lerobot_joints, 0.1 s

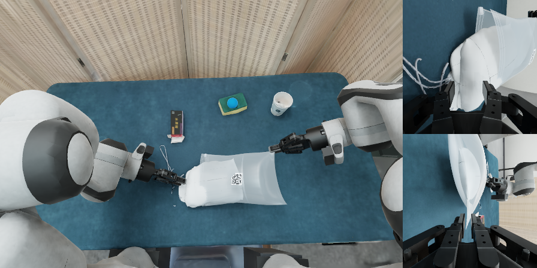R joints -15 14 -8 -136 51 98 76, 396 -219 146, -14 88 -46, 3 47 88, 10. L joints 3 21 6 -151 -69 111 38, 296 111 42, -16 -89 -43, -7 -42 90, 42. Camera 126 7 872, 40 3 -92, 4 -100 -2
{"right_j1.pos": -14.8, "right_j2.pos": 14.3, "right_j3.pos": -8.0, "right_j4.pos": -135.6, "right_j5.pos": 51.2, "right_j6.pos": 97.9, "right_j7.pos": 76.0, "right_grip.pos": 12, "left_j1.pos": 3.4, "left_j2.pos": 21.4, "left_j3.pos": 5.8, "left_j4.pos": -151.2, "left_j5.pos": -68.7, "left_j6.pos": 111.0, "left_j7.pos": 37.8, "left_grip.pos": 49}

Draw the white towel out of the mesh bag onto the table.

{"right_j1.pos": -14.8, "right_j2.pos": 14.3, "right_j3.pos": -8.0, "right_j4.pos": -135.6, "right_j5.pos": 51.2, "right_j6.pos": 97.9, "right_j7.pos": 76.0, "right_grip.pos": 0, "left_j1.pos": 2.2, "left_j2.pos": 21.1, "left_j3.pos": 4.3, "left_j4.pos": -152.0, "left_j5.pos": -71.2, "left_j6.pos": 112.3, "left_j7.pos": 38.1, "left_grip.pos": 49}
